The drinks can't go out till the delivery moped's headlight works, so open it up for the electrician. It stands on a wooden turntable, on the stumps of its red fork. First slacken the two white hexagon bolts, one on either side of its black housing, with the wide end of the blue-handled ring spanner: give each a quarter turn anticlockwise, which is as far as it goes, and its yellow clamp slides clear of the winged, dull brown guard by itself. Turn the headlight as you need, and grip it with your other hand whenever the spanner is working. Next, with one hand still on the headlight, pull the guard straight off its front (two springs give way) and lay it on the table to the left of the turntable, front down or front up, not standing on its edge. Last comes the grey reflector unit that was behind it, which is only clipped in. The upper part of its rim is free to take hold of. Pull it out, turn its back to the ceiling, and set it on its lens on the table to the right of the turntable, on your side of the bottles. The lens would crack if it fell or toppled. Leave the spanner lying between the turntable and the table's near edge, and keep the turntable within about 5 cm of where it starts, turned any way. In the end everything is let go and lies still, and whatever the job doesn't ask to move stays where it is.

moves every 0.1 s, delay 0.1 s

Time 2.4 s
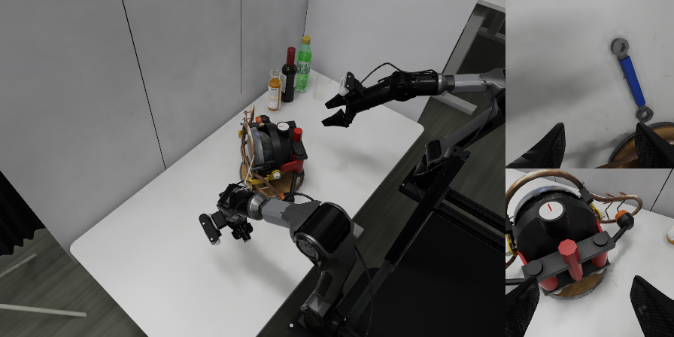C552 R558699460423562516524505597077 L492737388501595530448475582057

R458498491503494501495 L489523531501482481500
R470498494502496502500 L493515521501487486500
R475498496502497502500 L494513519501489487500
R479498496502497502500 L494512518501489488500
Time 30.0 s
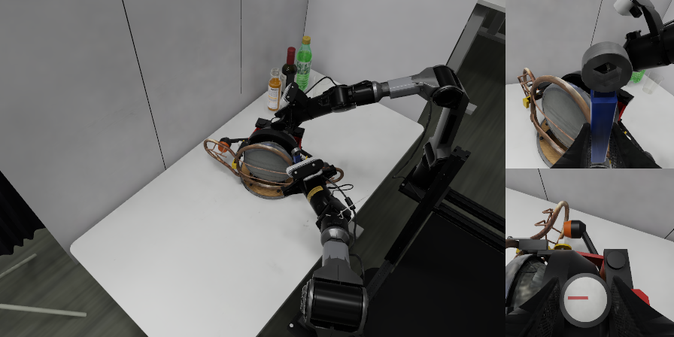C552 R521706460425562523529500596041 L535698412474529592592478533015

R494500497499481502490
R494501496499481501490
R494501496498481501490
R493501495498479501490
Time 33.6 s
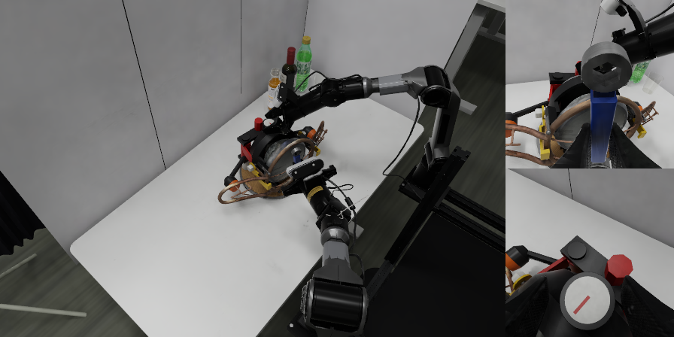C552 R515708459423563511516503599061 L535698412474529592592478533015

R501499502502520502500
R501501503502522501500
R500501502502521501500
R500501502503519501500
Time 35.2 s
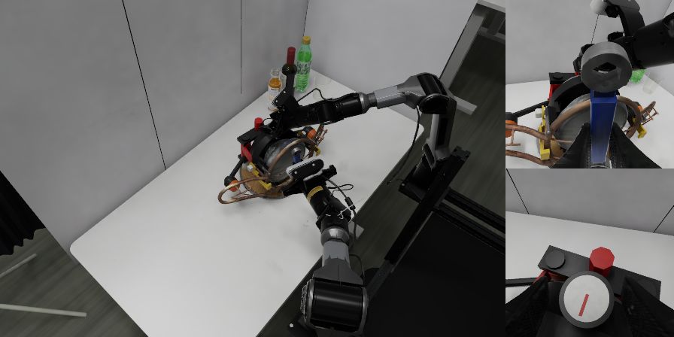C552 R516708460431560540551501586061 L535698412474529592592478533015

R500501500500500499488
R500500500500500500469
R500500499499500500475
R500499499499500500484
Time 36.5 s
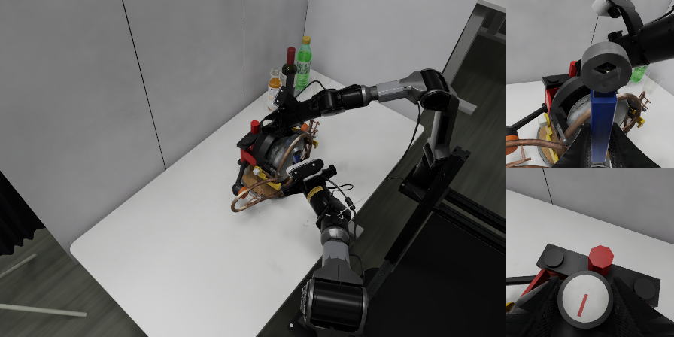C552 R514708458425562522528500596041 L535698412474529592592478533015

R496500492500479502490
R496500493499480502490
R497500493499481502490
R497500492498479501490 L503501504497500505490
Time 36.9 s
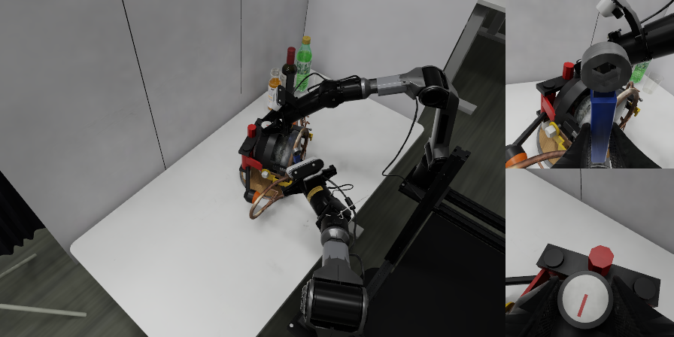C552 R513708456422562502503500600041 L535698412474529592592478533015

R497501492498477501490 L507502507494499510490
R497501491498476501490 L510502512490499516490
R497500490498476501490 L511502515488498519490
R498500491498476500490 L511502517487497521490
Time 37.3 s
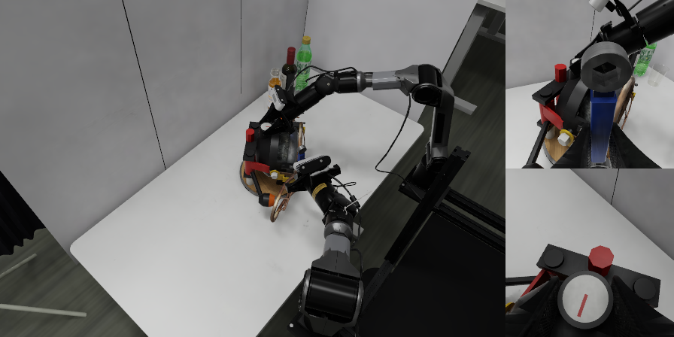C552 R512708453424562481476500597041 L538699414471533590594491533015

R498501491497476500490 L512502517487497521490
R499501491497476500490 L512503516486497521490
R499501492497477500490 L513503516486498521490
R499501493497480500490 L513503516486498521490
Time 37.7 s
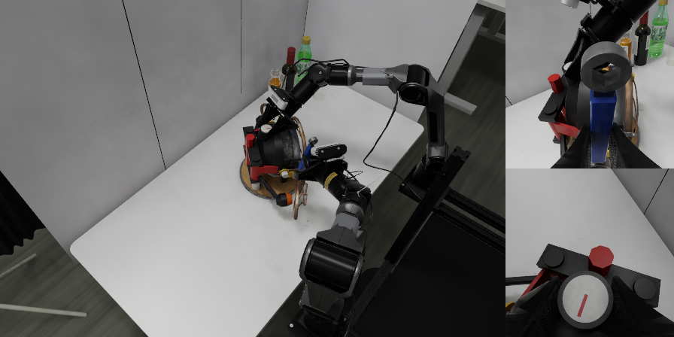C552 R513708450433562459448500585041 L542699419461538584592518535015

R499501494496483500490 L513503516486498522490
R498501497496491499490 L513507516487498522490
R497501499496498499490 L513511516487498522490
R496501500496502499490 L511519514490499519490
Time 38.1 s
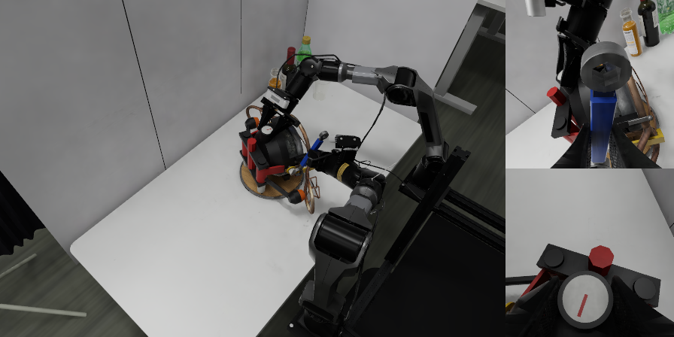C552 R513708448443562446432500573041 L546701424451540577584545531015

R496501500496503499490 L508523512493499515490
R496501500496503499490 L505523509495500511490
R496501500496503499490 L504514508498500508490
R496501501496503499490 L504511507500500506490
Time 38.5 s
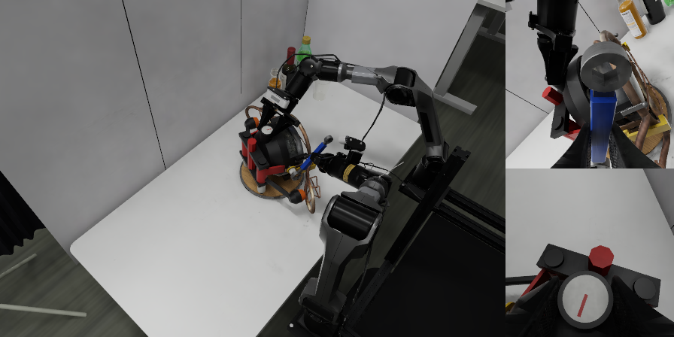C552 R513708448443562446431500573041 L549709426444539573575561526015

R496501500496503499490 L503509506500500505490
R496501500496503499490 L503509506500500505490
R496501501496504499490 L503508506500500505490
R496501501496504499490 L503507506500500504490
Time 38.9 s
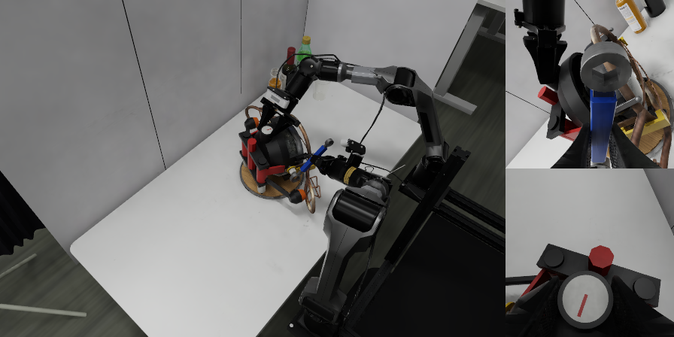C552 R513708448443562446431500572041 L549713427442537572572565524015

R496501501496504499490 L503506506501500504490
R496501501496503499490 L503505506501501504490
R496501501496503499490 L503504505501501503490
R496501501496504499490 L502502504
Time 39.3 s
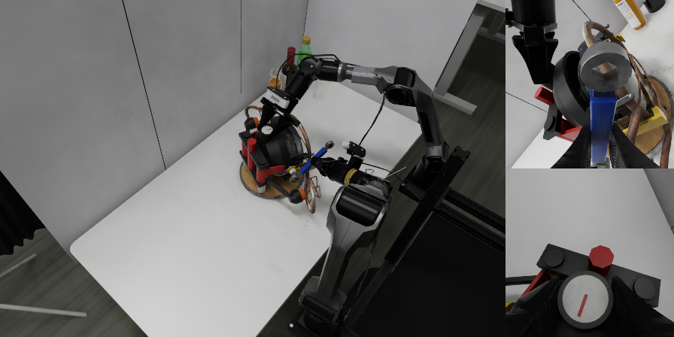C552 R513708448443562446431500572041 L550716428440536572569568523015

R496501501496504499490 L501500503
R496501501496504499490 L501499503
R496501501496504499490 L501499503
R496501501496504499490 L501499503
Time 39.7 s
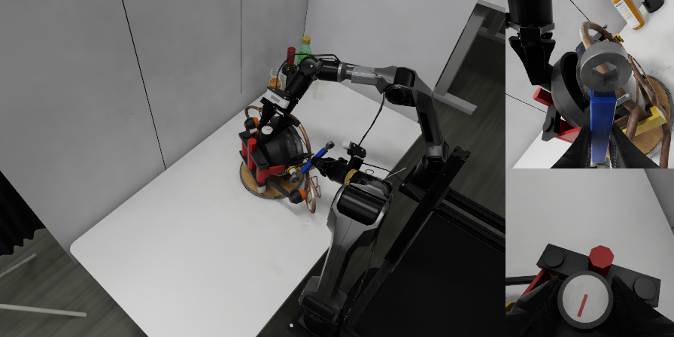C552 R513708448444562446431500572041 L550716429440536572569569523015

R496501501496504499490 L501499502
R496501501496504499490 L500499501
R496501501496504499490
R496501501496504499490
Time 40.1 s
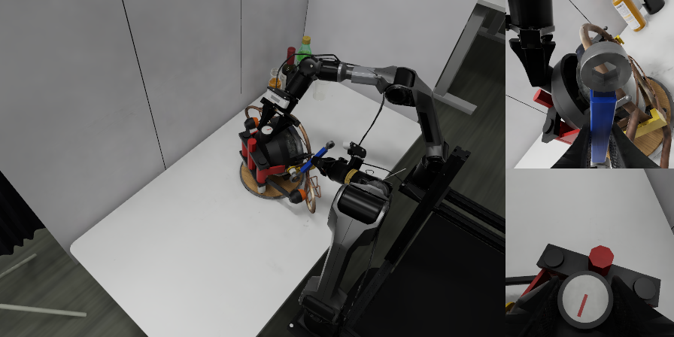C552 R513708448444562446431500572041 L550716429440535572568569523015

R496501501496504499490
R496501501496504499490
R496501501496504499490 L500500503500499500490
R496501501496504499490 L501500506500498500490
R496501501496504499490 L501500508500497499490
R496501501496504499490 L499501508500496499490
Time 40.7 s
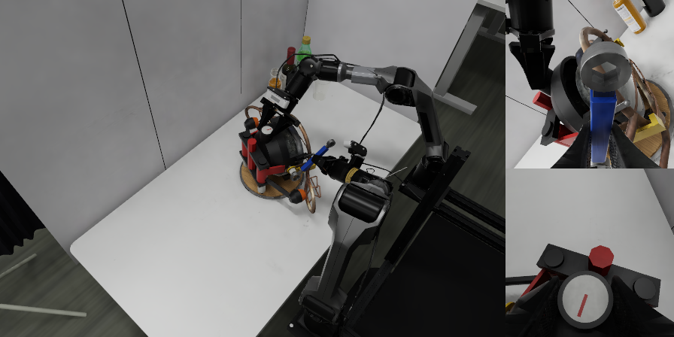C552 R513708448444562446431500572041 L551716431440534572568569525015

R496501501496504499490 L497502505499497499490
R496501501496504499490 L496503501
R496501501496504499490 L494502502
R496501501496504499490 L493502504499498500490
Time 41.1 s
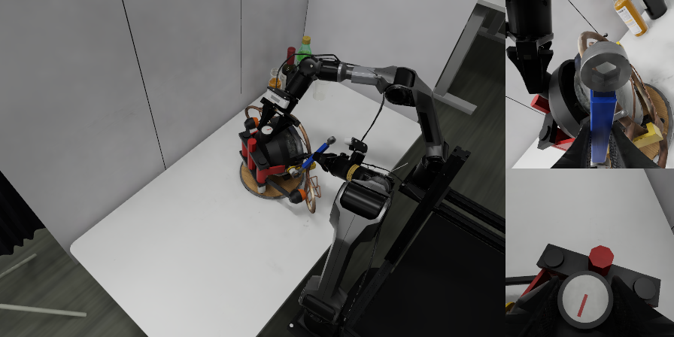C552 R513708448444562446431500572041 L551716433439534572569568526015

R496501501496504499490 L493502507
R496501501496504499490 L494503508
R496501501496504499490 L495502506
R496501501496504499490 L494501508500499500490
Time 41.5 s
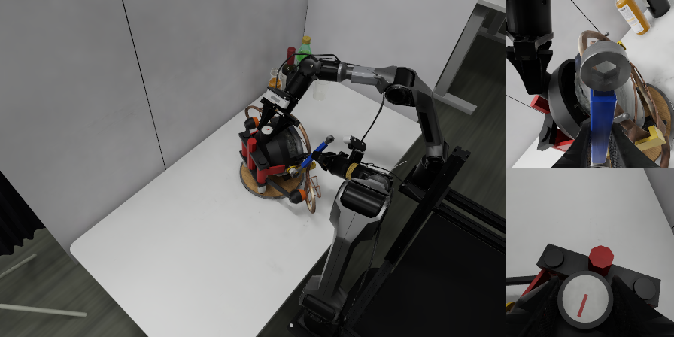C552 R513708448444562446431500572041 L550716434438534570568568527015

R496501501496504499490 L495501509
R496501501496504499490 L497501508
R496501501496504499490 L498500505
R496501501496504499490 L499500503
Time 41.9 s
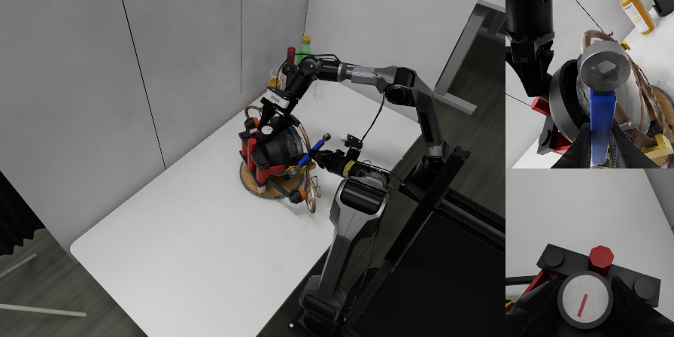C552 R513708448444562446431500572041 L549716436436533570567568529015

R496501501496504499490 L499500502
R496501501496504499490 L499500502
R496501501496504499490 L500500502
R496501501496504499490
R496501501496504499490
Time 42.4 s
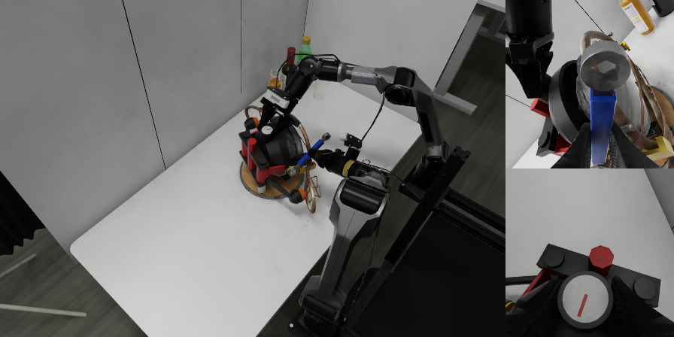C552 R513708448444562446431500572041 L548716436437534570567568528015

R496501501496504499490
R496501501496504499490
R496501501496504499490 L497498499502500495490
R496501501496504499490 L494495497505500490490
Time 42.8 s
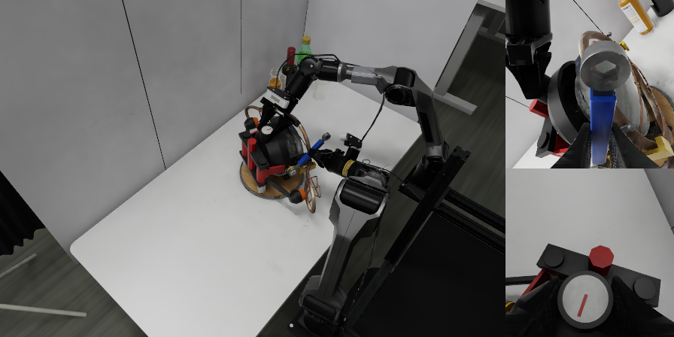C552 R513708448444562446431500572041 L548717437437534570568568528015

R496501501496504499490 L491493495507500485490
R496501501496504499490 L490492494509500482490
R496501501496504499490 L489493493509501481490
R496501501496504499490 L488493493510500479490
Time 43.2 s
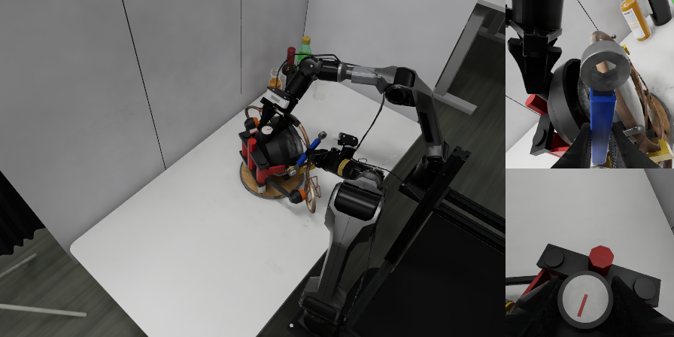C552 R513708448444562446431500572041 L546715436443538573577556531015

R496501501496504499490 L487494492510500478490
R496500501496504499490 L486495492510499478490
R496501501496504499490 L486496492510499478490
R496501501496504499490 L486497492510499478490
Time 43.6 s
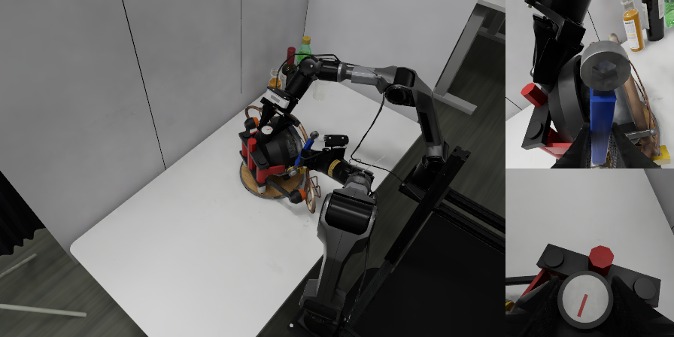C552 R513708448444562446431500572041 L542712433452542577587535535015

R496501501496504499490 L486498491510499478490
R496501501496504499490 L486499491509499478490
R496501501496504499490 L485501492509500478490
R496501501496504499490 L485502492509500478490
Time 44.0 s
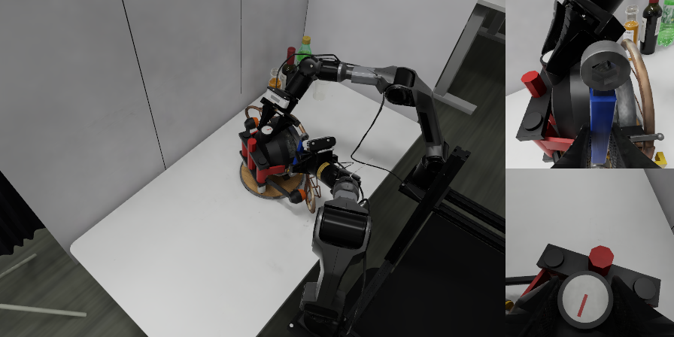C552 R513708448443562446431500572041 L538711431462544581592512537015

R496501500496503499490 L486503491509499478490
R496501500496503499490 L486504492509499479490
R496501500496503499490 L486506492509499479490
R496501500496503499490 L487507492508499478490
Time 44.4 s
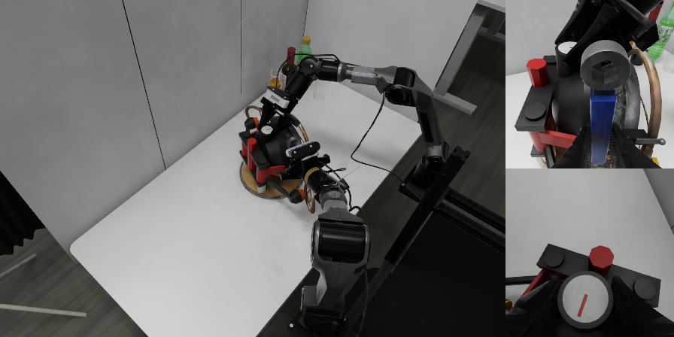C552 R513708448443562446431500573041 L534711428472543586592488537015

R496501500497503499490 L487508492508500479490
R496501500497503499490 L488509493507500480490
R496501500496503499490 L488510493508499479490
R496501500496503499490 L489511493508500480490
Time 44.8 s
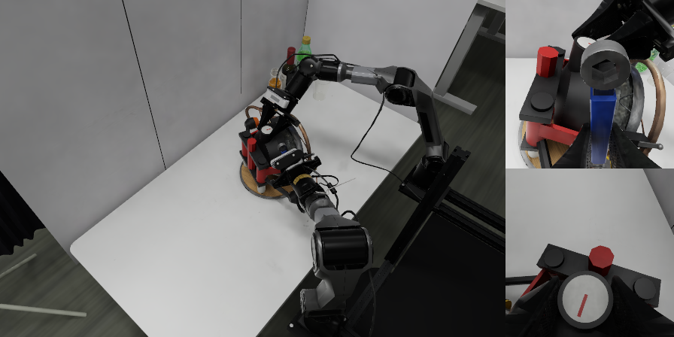C552 R513708448443562446431501573041 L530712426481539590587465534015

R496501500497503499490 L489512493508500479490
R496501500497503499490 L489513493508500478490
R496501500497503500490 L490514494508500478490
R496501500497503500490 L491515494508500478490
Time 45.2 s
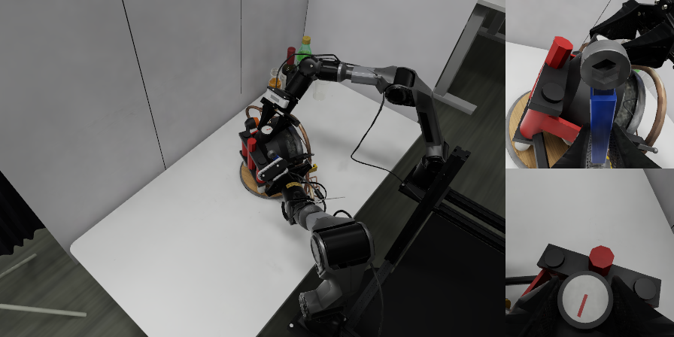C552 R513708448443562446431501573041 L526714424489534593578445530015

R496501500497503499490 L491516494509500478490
R496501500497503499490 L492516495508500478490
R496501500497503500490 L495513496506500484490
R496501500497503500490 L497512497505500486490
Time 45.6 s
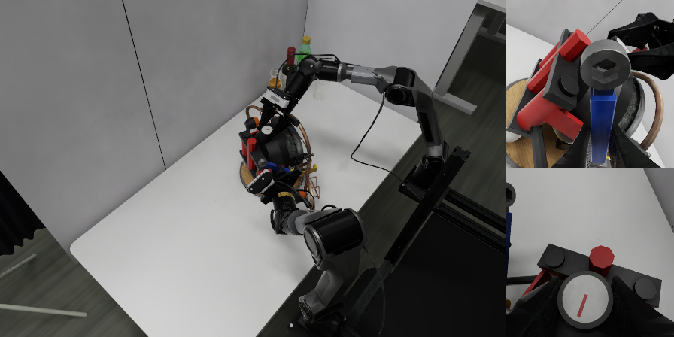C552 R513708448443562446431501573041 L523717422495527596564427524015

R496501501497503500490 L496512497504499487490
R496501501497503500490 L497513498504499486490
R496501500497503500490 L497511498503499489490
R496501501497503500490 L498511498503500489490
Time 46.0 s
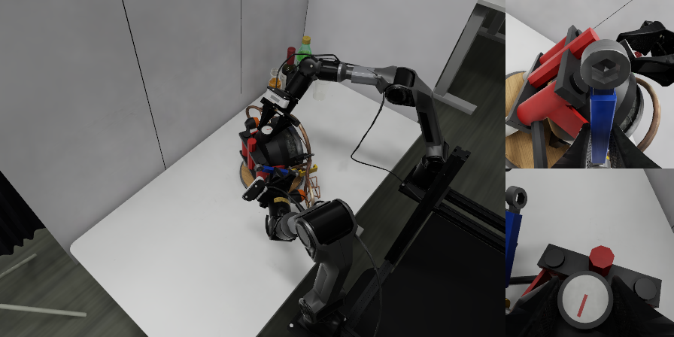C552 R513708448443562446431501573041 L521719421498522597556419519015

R496501501497503500490 L497513497503499486490
R496501500497503500490 L498515497503499484490
R496501500497503500490 L498514497501498485490
R496501501497503500490 L500500500500500500490
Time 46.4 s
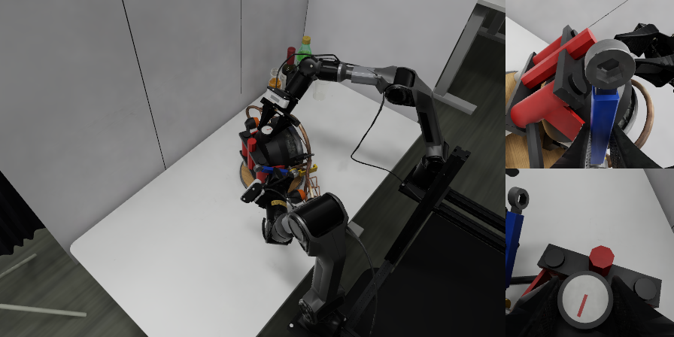C552 R513708448443562446431501573041 L521719422502516599554417513016

R496501501497503500490 L500500500500500500490
R496501500497503500490 L499502500
R496501500497503500490 L498502500
R496501501497503500490 L498502500
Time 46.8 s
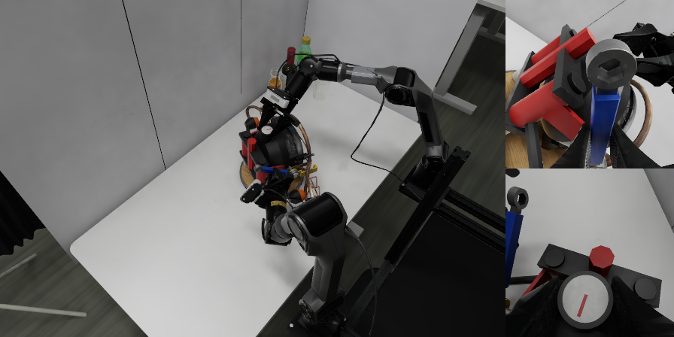C552 R513708448443562446431501573041 L521719421502516599554417512016

R496501501497503500490 L501500500496497503490
R496501501497503500490 L503497500493495507490
R496501500497503500490 L505495498489493511490
R496501500497503500490 L506493496488493513490
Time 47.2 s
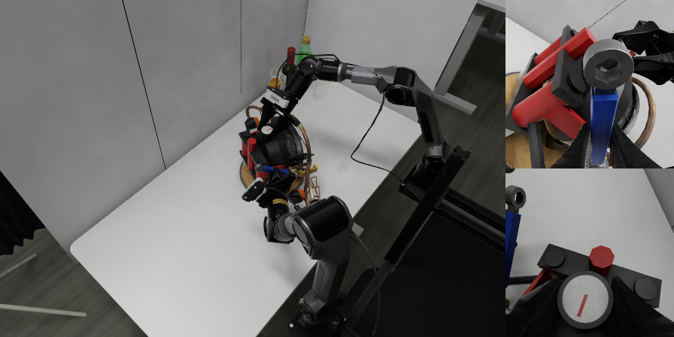C552 R513708448443562446431501573041 L522718421499521598558420517015

R496501501497503500490 L510490491489494514490
R496501501497503500490 L512487486491496514490
R496501500497503500490 L512477489492497516490
R496501501497503500490 L511469492492497517490
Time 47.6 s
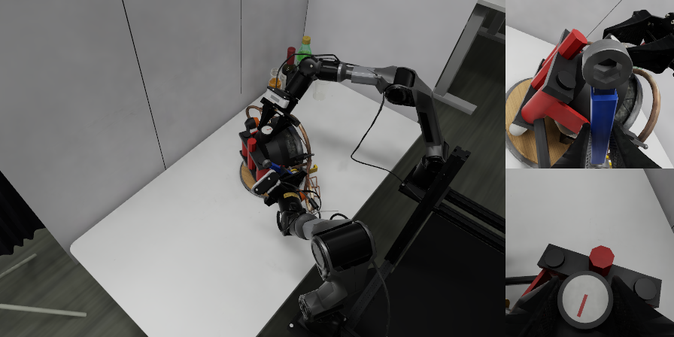C552 R513708448443562446431501573041 L526714419491531595570435529015

R496501501497503500490 L508471497492497511490
R496501500497503500490 L504475500492497504490
R496501502497508500490 L504488500492497492490
R495501504498513500490 L505496500492496483490
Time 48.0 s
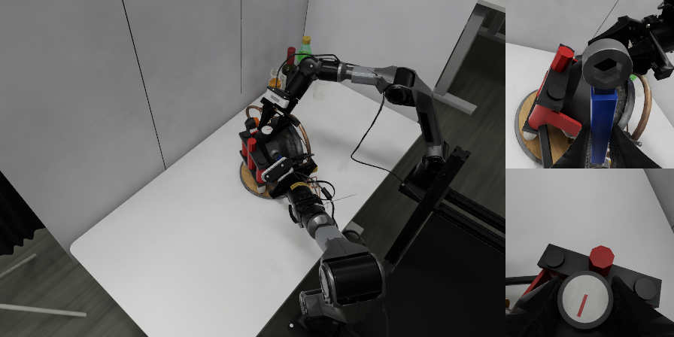C552 R513708448443562446432501573041 L527706418484539591577447536015

R495501506498520500490 L511501498491496478490
R495501508499525500490 L516503497491496475490
R496501509499527499490 L522503494491497475490
R497500509500527499490 L528504493491498475490
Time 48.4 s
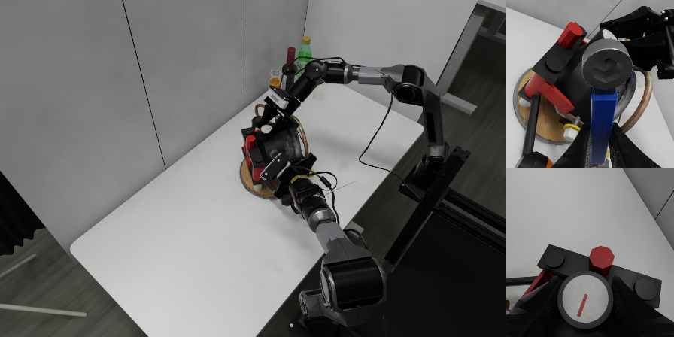C552 R513708450434561457446501584041 L530706417490552585564438545015

R499500509500527499490 L534504492490498475490
R500500509501526500490 L537505491490498475490
R500500509501526500490 L539507489488498476490
R501500508501525500490 L540509488487500478490
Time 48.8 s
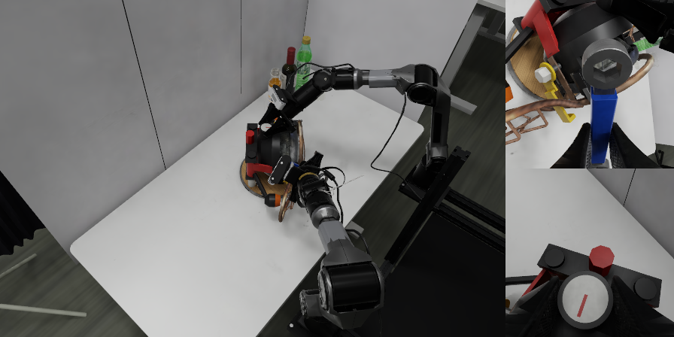C552 R512708453425562478472501596041 L541709414503563578545430555015

R502500508501524500490 L542510487486500479490
R502500507502522501490 L543511487485500479490
R503500506502521501490 L542514488483498479490
R503500506502519501490 L540518489482497480490
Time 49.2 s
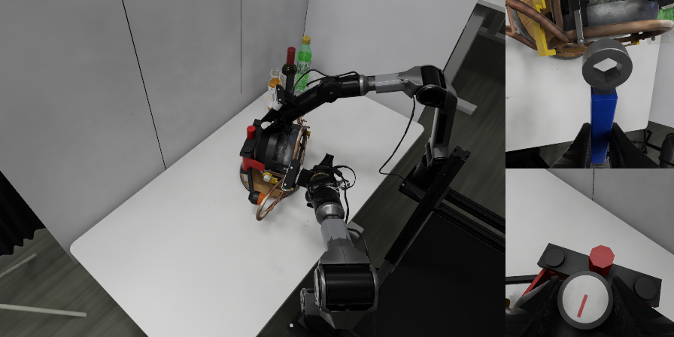C552 R513708456422563499500501600041 L553711409517572567531431566015

R504500506502519500490 L537520491481496481490
R504500506502519500490 L535522492480495482490
R505500506503520500490 L530523496479494484490
R506500507503521500490 L527525498478493485490
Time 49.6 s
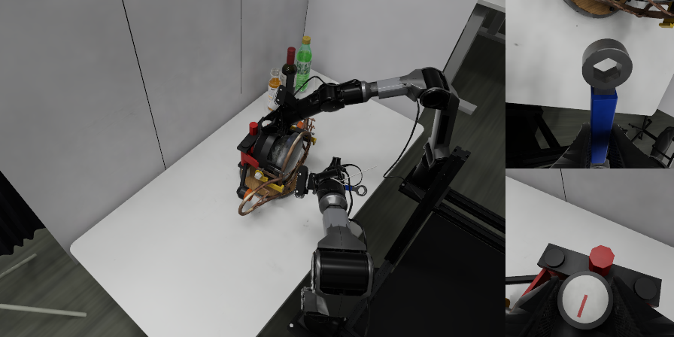C552 R514708458424563517523501597041 L563718406528580553517442580015

R506500507503523499490 L521527503478491486490
R507500507503523499490 L516529505478490487490
R508499506503524499490 L510532509479488488490
R508499506504523499490 L504534511479486489490
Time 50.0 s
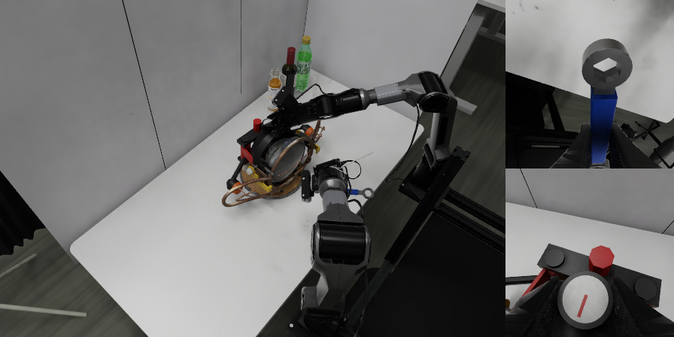C552 R515708460431563536548501588041 L568727408534587536503461592015

R508499505504520499490 L496536513480484490490
R507499504504517498490 L491537514481484491490
R506499502504511498490 L494527510486488493490
R504499501504505498521 L492527509487488494490
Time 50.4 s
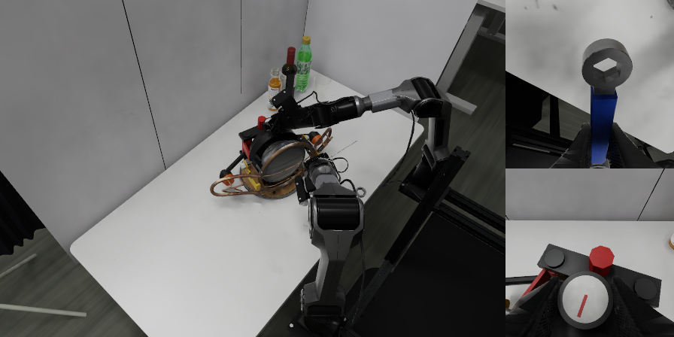C552 R517708461441562551567502575041 L566738413536590524486480597015

R503499500504501498521 L489530509487488494490
R502498500504499498515 L488530509488487494490
R502495503504496500500 L489532506490489494490
R502493504503494502500 L492530504492491495490
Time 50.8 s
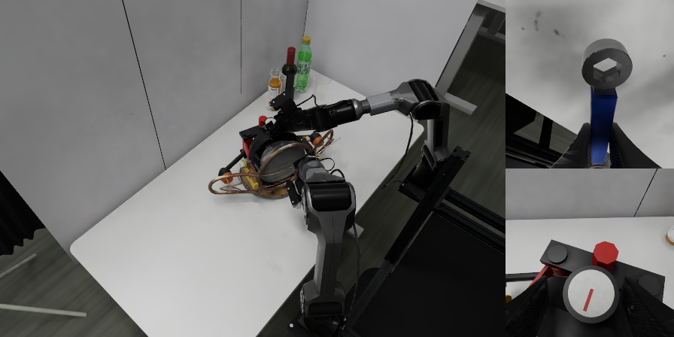C552 R517709460443563553568501573061 L560748416537591518474492596015

R503493504503492502500 L495528504494493495490
R501492503503489502500 L498524503496495497490
R500491505503488501500 L501520503499497497490
R500492505503488501500 L503517502500498498490
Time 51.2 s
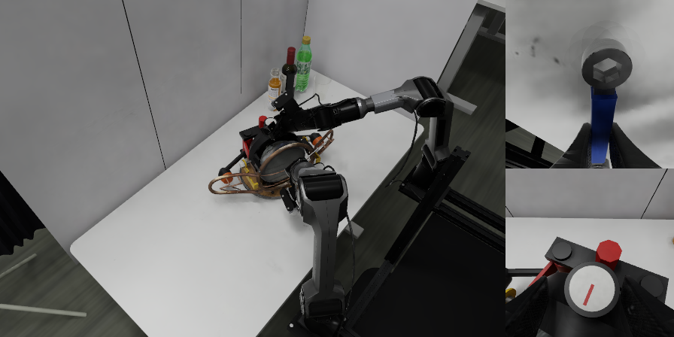C552 R518709459438562548563502578061 L558756417539591513469499595015

R500493504503489500500 L503515501
R501495503502490500500 L503514498499498498490
R501495503502493500500 L504511497498498498490
R501495502502488500500 L504507496498498498490
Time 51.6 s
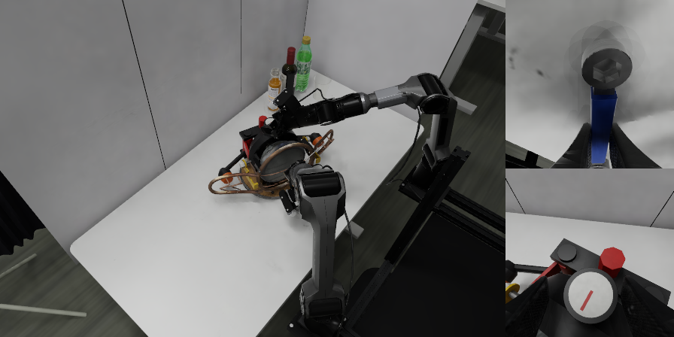C552 R517708459433561541554502584061 L558760418538591515468497595015

R501494502502482500500 L504505496498498498490
R501493501502477501500 L504504496498498498490
R500493501502475501500 L504504496498498498490
R500493500503477501500 L504504496498498498490
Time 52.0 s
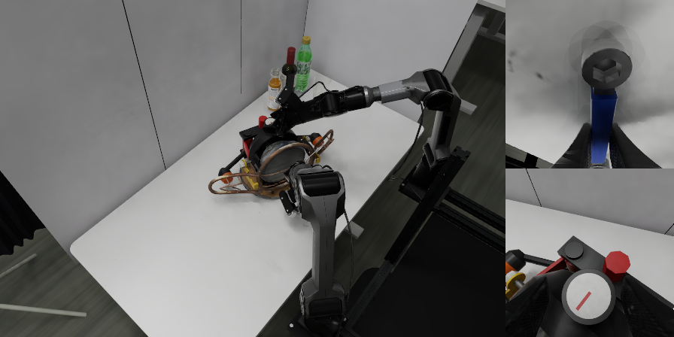C552 R517708460427562528538503592061 L558761418539591515468498595015

R500493500503478501500 L503503497
R501494499503480502500 L502502498
R501494500503480502500 L501501499
R501494500502480502500
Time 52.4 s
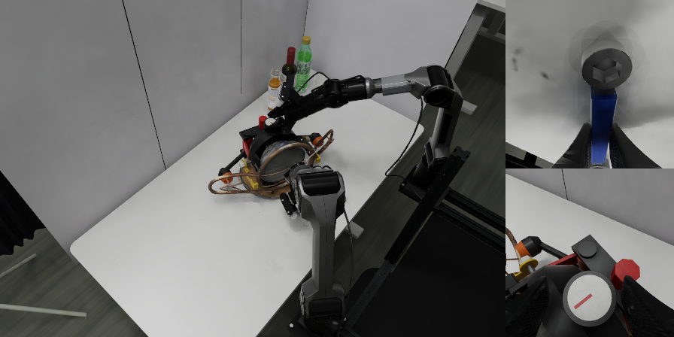C552 R516707459423563510515504599061 L558761417540591514466500594015

R500494500502480502500
R500495500502478502500
R500496499502476502500
R500498499502474501500
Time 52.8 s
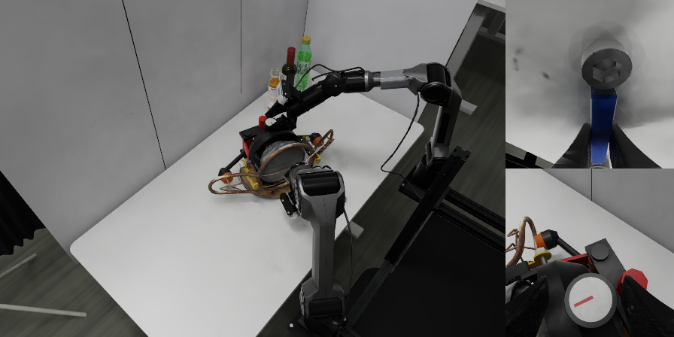C552 R516706458422562492493505600061 L558761417540591514466500594015

R501498499502474501500
R502498498502474501500
R502498498502474501500
R503499498502474501500
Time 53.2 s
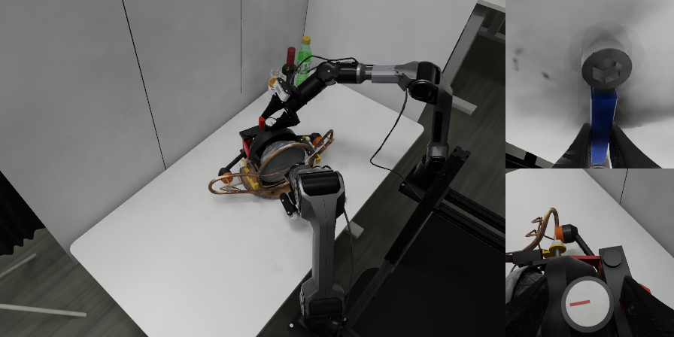C552 R515706457427561470466505594061 L558761417540591514466500594015

R503499498502474501500
R504500498501477501500
R504500498501480501500
R504499499501487501500
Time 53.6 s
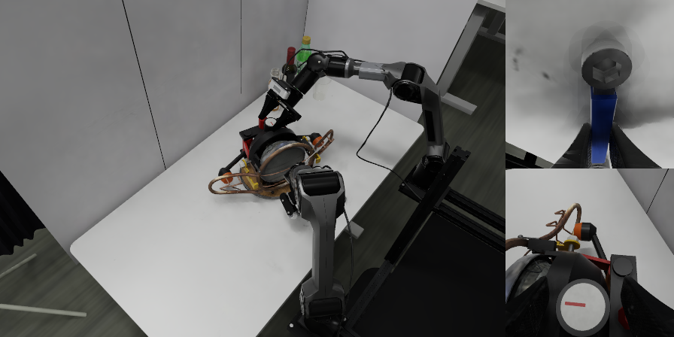C552 R515707457436561453444504582061 L558761417540591514466500594015

R504499500501493501500
R503498501501497501500
R502497502
R502497503
